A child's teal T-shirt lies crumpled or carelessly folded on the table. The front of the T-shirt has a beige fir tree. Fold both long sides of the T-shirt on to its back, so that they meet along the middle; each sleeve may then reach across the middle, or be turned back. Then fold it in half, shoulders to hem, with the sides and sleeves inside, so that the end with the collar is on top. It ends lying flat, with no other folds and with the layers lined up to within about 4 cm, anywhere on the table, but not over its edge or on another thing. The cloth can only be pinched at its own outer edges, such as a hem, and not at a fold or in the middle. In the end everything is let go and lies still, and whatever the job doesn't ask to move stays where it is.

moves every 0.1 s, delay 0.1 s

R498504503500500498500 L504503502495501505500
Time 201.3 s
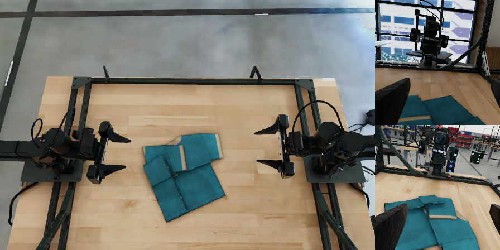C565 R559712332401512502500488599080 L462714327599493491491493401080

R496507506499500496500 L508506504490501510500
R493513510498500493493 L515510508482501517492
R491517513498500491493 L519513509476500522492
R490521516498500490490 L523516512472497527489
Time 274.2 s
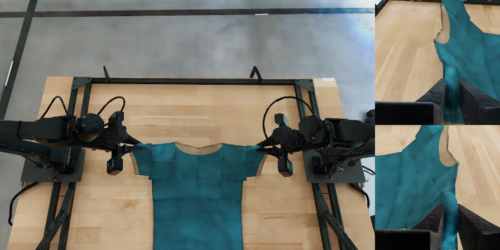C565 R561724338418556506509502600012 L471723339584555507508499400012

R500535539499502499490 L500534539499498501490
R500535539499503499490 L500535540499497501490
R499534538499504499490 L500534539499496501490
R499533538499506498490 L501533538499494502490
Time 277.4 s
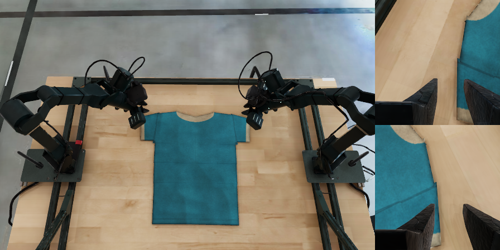C565 R562755386444581517539508592027 L468754388557579521528506404026

R495479478478516492500 L504479473521526520500
R492482476476519489500 L509481470523530522500
R492483475475520488500 L509483471522531523500
R491484475476521486505 L510483469520532524505
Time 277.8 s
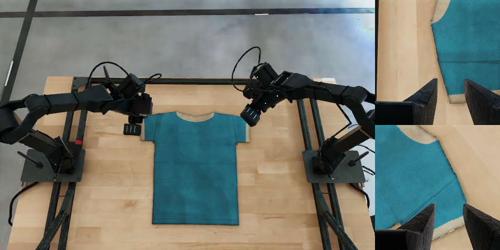C565 R560746376460592500564527572027 L471745375541587526479537410026

R491484475477522486505 L509483469519533525505
R492486476479523484500 L510485469516534526505
R492488475480522483500 L510487470515534526500
R491496475481522482500 L509497470512535527500
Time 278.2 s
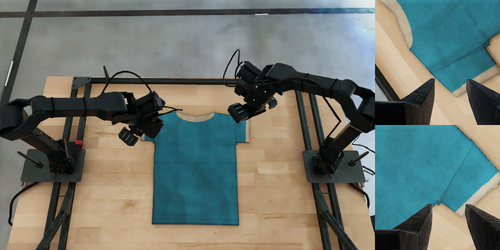C565 R557741368477596485585528544031 L475739364525592531434539436031

R491504475482522481500 L509505469511535527500
R491512477484521481500 L509514471508533526500
R492516478486520481500 L509518473507531525500
R494515483490515485505 L506517480505523519500
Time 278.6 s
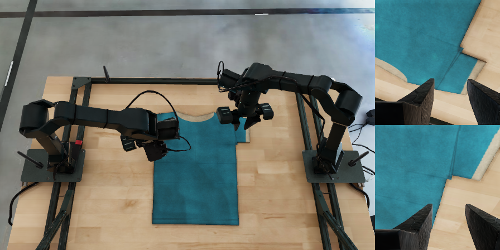C565 R553744357498594466599505509031 L479743351504593536402510485032

R496511487493511489505 L505512485503517514500
R498505494497505495500 L503506493500508507500
R499501498 L501502498500502502500
hold
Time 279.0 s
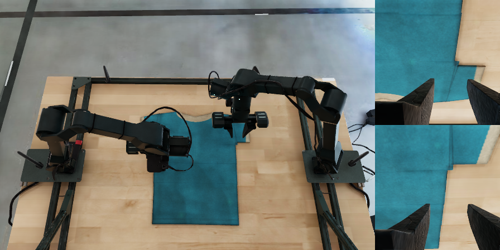C565 R552747354503592461600496499036 L480747347498593538400498501032

hold
hold
hold
R499508497 L498508499500501500500
R498516495500502500500 L497516498
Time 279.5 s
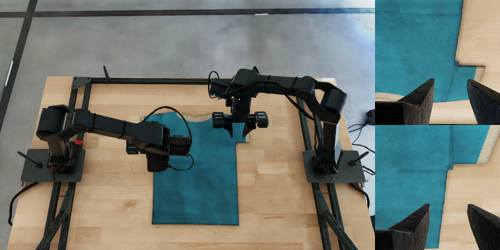C565 R552747354504592461600496500036 L480748347498593538400498500032

R499527491500503500500 L496527497500502501500
R498533489500504500500 L497533496500503500500
R499531490 L497531498
R499526492 L498526501
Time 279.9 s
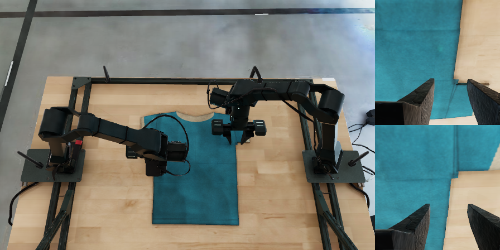C565 R552757351502592461600496496036 L479757346499593538400498502032

R500518495 L500517503
R500513497 L501512502
R500506499500501499464 L501505501500501500467
R500502499500500500464 L500502500500501500467
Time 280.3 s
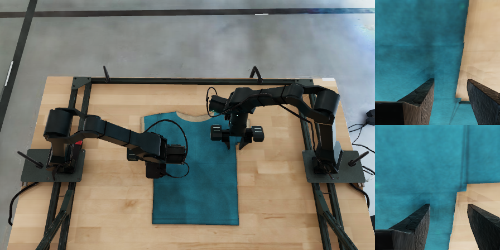C565 R551764349501592461600497495024 L479764347500593538400498503021

R501501499499500500477 L500500500500500500480
R502502499500500499489 L501501500500500500489
R501502500500500499489 L501500500500500500489
R501502500500500499489 L500500500500500500489
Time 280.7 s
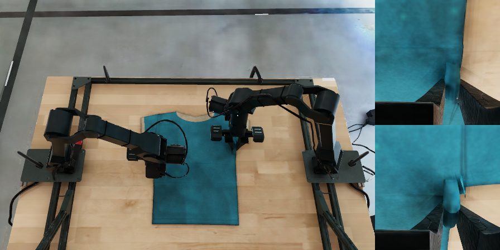C565 R551764349502592461600496495012 L478764347499593538400498504012

L500500500
L500501500
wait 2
L502491500
L504482500
L512471499
L515464499
L523465499
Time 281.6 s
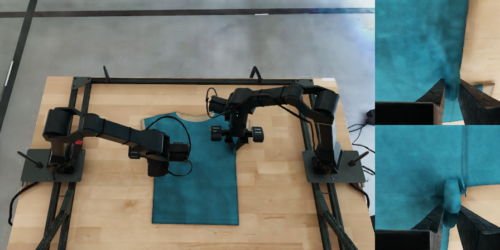C565 R551764349502592461600496495012 L482756347500593538400498504012

L528471499
L533480498
L535487498
L534494498
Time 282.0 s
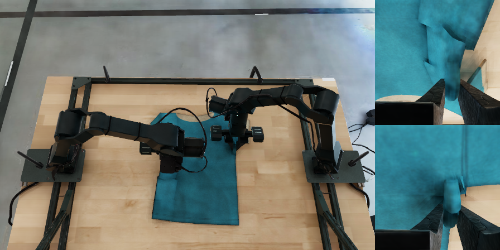C565 R551764349502592461600496495012 L493746346499593538400498503011

L532498498
L529502498
L527503499
L518506499500500500514
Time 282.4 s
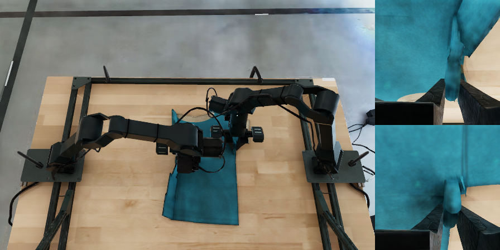C565 R551764349502592461600496495012 L506746346499593538400498504011

L509508499500500500507
L504512499500502492514
L504515499499503484508
L503521499497501475508
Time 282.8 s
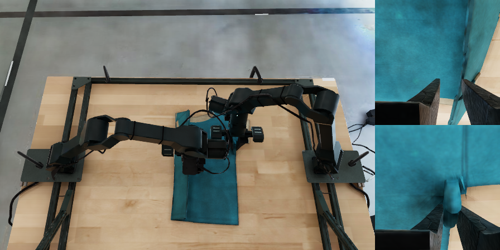C565 R551764349502592461600496495012 L510750346506593538400504504023

L505522499495499470500
L501516498488487470507
L496508498481478472506
L493502497475473475510
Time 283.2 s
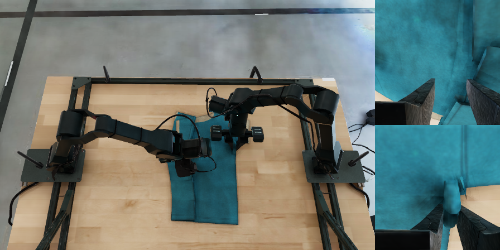C565 R551764349502592461600496495012 L510758345540587530412546486033

L492503497472473477508
L492501497469473478511
L492501497468473479507
L492500497467475481511
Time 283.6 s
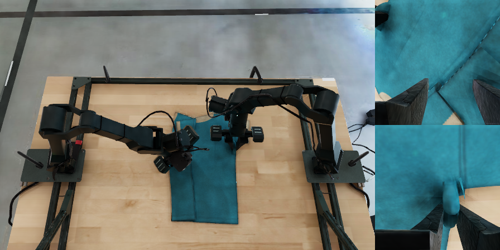C565 R551764349502592461600496495012 L508758344557581517440555442044

L492501497466476482508
L492504497466478484510
L493505497467480485506
L494511497473485489507
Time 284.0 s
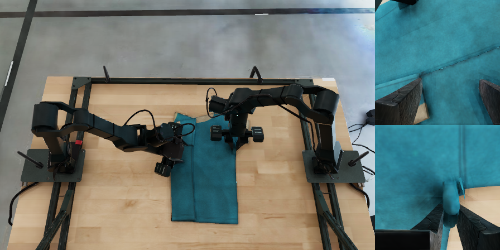C565 R551764349502592461600496495012 L504759343574568504482525405058

L494517498477489492500
L496516498484493494500
L497513499488494495500
L497510499494497499500
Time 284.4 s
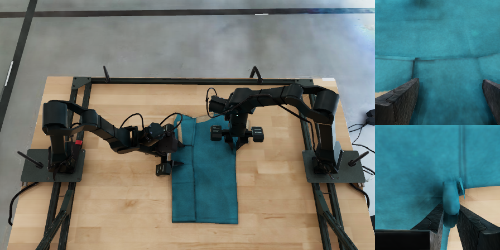C565 R551764349502592461600496495012 L504763343582558499496503400062

L496506499
L496505499
L496505499
L496505499
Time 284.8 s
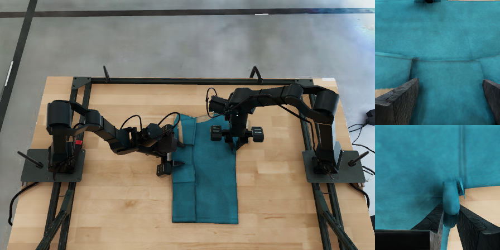C565 R551764349502592461600496495012 L504763343582557498497502400062

L496505499
L496505499
L496505499
L496506499
L496506499
L496505499
L496506499
L496505499
R499492500 L496505499
R497483500 L496505499
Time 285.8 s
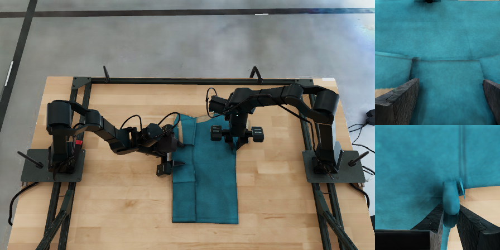C565 R551764349502592461600496495012 L504763343582557498497502400062

R490472501 L496505499
R484464501 L496506499
R477465501 L496506499
R472469501 L496505499
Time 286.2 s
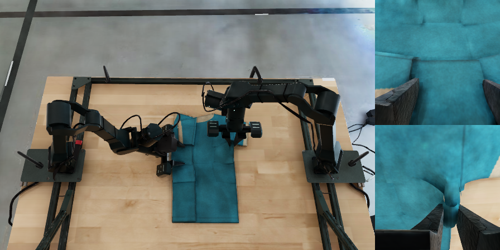C565 R547753349503592461600495495012 L504763343582557498497502400062

R468478501 L497505499
R466485501 L496506499
R466492501 L496505499
R466496501 L496505499
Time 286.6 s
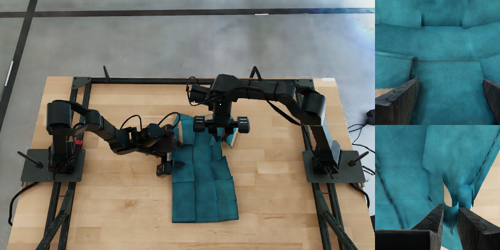C565 R532746350503592461600495495012 L504763343582557498497502400062

R470500501 L496505499
R472502501 L496506499
R480505501500500501514 L496506499
R487507501 L496505499
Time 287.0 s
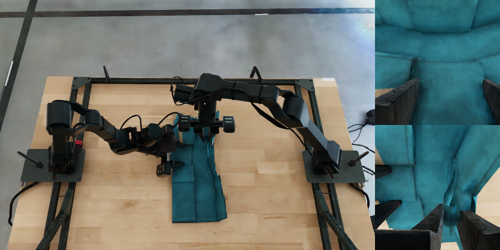C565 R522746350503592461600495496013 L504763343582557498497502400062

R494509501500501503514 L497505499
R497508501500502507500 L497505499
R498514500500503515500 L496505499
R496518500501504522500 L496505500
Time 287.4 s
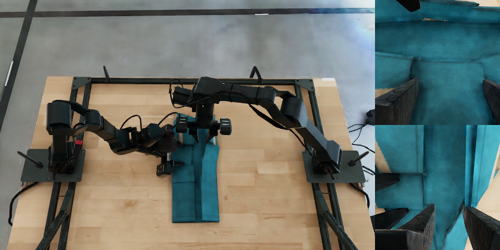C565 R521751350494592461600504494027 L504763343582557498497502400062

R495518500501504521500 L496505499
R493515500500504517500 L496505499
R496507500500502509500 L496506499
R499502499500501503500 L496505499
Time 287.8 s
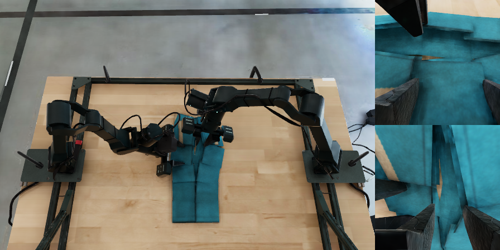C565 R518758350469588463595528488027 L504763343582557498497502400062

L497505499
R501499499 L496506499
L496505499
L496505499
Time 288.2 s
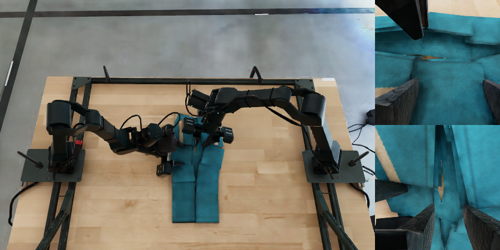C565 R519758350470588463595528488027 L504763343582557498497502400062

L496505499
L496506499
L496506499
L496505499
L497505499
L496505499
L496505499
L496505499
R504491503500500501500 L491498501
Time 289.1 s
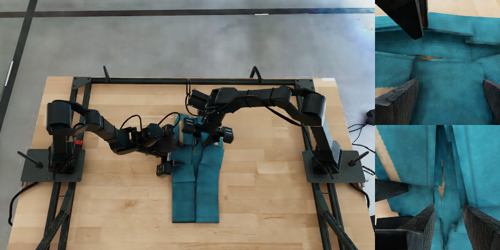C565 R519758350469588463595528488027 L504763343582557498497502400062

R507483506 L486490503
R516476513500500507500 L477480511499500504500
R523473519501499512500 L474471519499500505500
R527478525505493516500 L478470528500502507493
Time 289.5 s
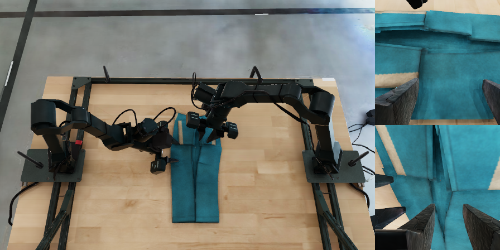C565 R523750354464586463593534488027 L497758346579561498498500400062

R527483527510486518500 L482474533499503508493
R522488527515476517500 L491476534498505507491
R518490527520470514500 L496479533498506507494
R513491526523466513500 L501479533498506507492
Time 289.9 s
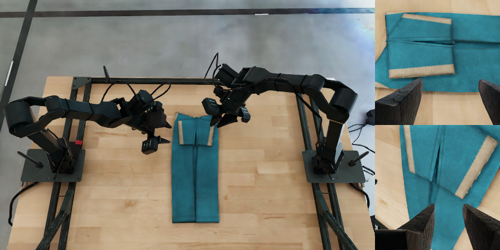C565 R533743366453581464580556522027 L492747361572569492492496400052

R512491525524465513500 L501480532498507508494
R511492525523465512500 L502482532497507508492
R511493526523464512500 L503483533497507507494
R508500527523464513500 L506492534497507507491
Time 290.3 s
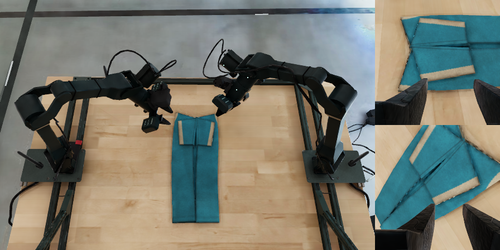C565 R536740375454582466550556566027 L492741372564575483484491402044

R507505529523464514500 L508499535497507507494
R504514528522467514500 L511511535497507507491
R501519527520469514500 L513517534497507507494
R499518521515478511500 L511517527498505505494
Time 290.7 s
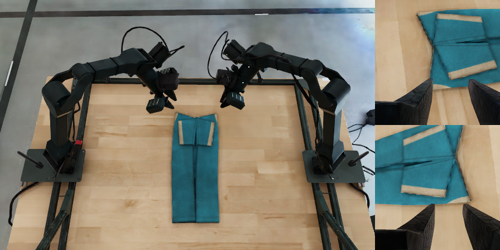C565 R539744387453582467496535594027 L496744388552581473475484404032

R499513516511484508500 L508514519498503504500
R500507508505492504500 L504507509
R500502502 L501502503
hold
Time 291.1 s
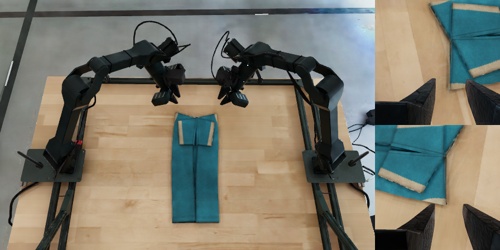C565 R539748391451581467479525594027 L498748393549582469473481406029

hold
hold
R495508496499500501500 L502507496498501499500
R490514494498500503500 L505514492497501497500
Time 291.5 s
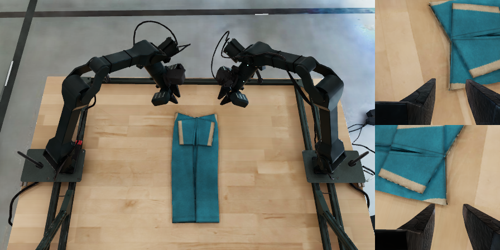C565 R539748391451581467479525594027 L498748393549582469473481406029

R484524489497500505500 L508525487495502496500
R480531487496500506500 L509531483493502495500
R482530488497500505500 L509529485494502496500
R486525490498500503500 L509525488496501497500
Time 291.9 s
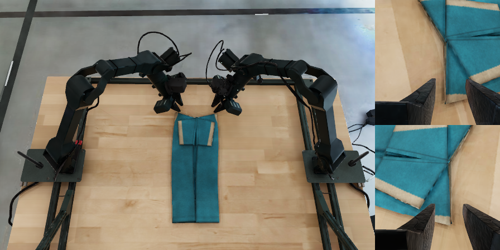C565 R531759386445575464477528593027 L502759387553576462469475408029

R491517494 L507517493
R494512497 L505513495
R498506499499501500474 L502506498500500500471
R500503500499501501474 L500502500500500500471
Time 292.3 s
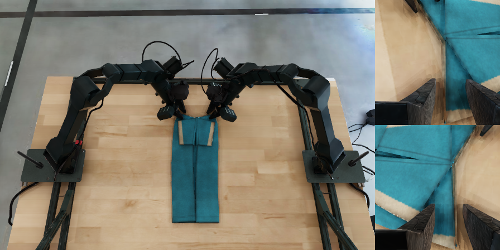C565 R529764384444574463477528593021 L504764384554574461469474409023

R501502500500500500485 L499501499500500501483
R501503499500500499486 L499502500500500501486
R500502500500500499486 L500502500499500500486
R501503499500500500486 L499502500500500500486
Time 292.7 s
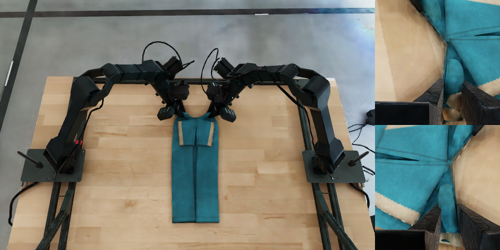C565 R529764384443574463477528593015 L504764384554574460469474409014

R501502500
R501502500
hold
hold
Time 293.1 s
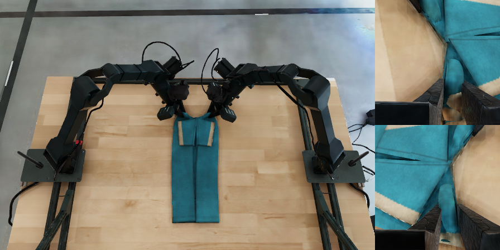C565 R529764384443573464477528593015 L504764384555574460468474409014

hold
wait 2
R500495499503500499490 L500495500503500501490
R500490499507500499490 L500490499507500501490
R501480497513500498490 L500479497514499502490
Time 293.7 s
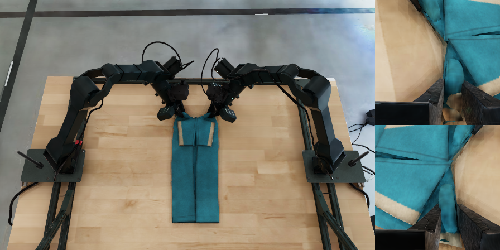C565 R529763384444575466477526594015 L504763384553576462469476408014

R500469496517500498490 L501469496518498502490
R498457490521501497490 L502458490522497504490
R498452485523502496490 L501452486524496505490
R499450477525503495490 L501449478525495504490
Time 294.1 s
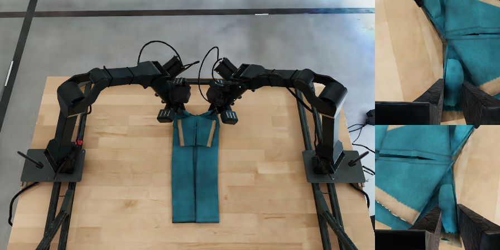C565 R529752381448584486478503597015 L504751382549586485471500404014

R499449473526503496490 L500450474526494504490
R500452467527503497490 L500453468527494502490
R500455464527503497490 L500454463528495501490
R500460460529502498490 L500459459529497499490
